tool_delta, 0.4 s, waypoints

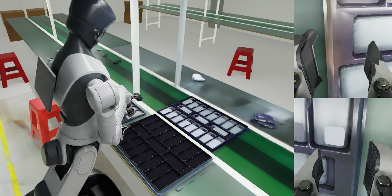R -121 888 1303, 15 89 44, 61 27 -75, 45. L -483 889 1715, 41 91 3, 57 -23 -79, 45. Camera 957, 0 50 86, 100 0 0

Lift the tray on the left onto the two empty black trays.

R497504509500498500493 L482497500501500500492
